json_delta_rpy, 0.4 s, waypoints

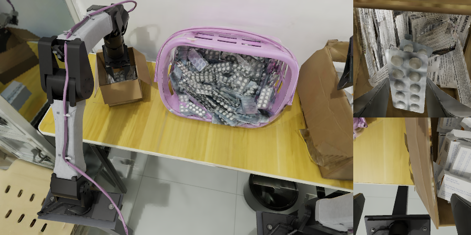R 276 -359 313, 47 -2 -88, -3 -100 0, 87. L 449 305 77, 14 14 -98, 35 -93 -8, 36. Camera -121 17 716, 54 7 -84, 12 -99 0

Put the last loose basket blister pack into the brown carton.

{"right": {"position": {"x": 0.1, "y": 0.1, "z": 0.2}, "rotation": {"roll": 0.0, "pitch": -0.1, "yaw": 0.0}}, "left": {"position": {"x": 4.4, "y": 6.7, "z": -15.9}, "rotation": {"roll": 1.5, "pitch": -2.2, "yaw": 0.0}, "grip": 0.00}}
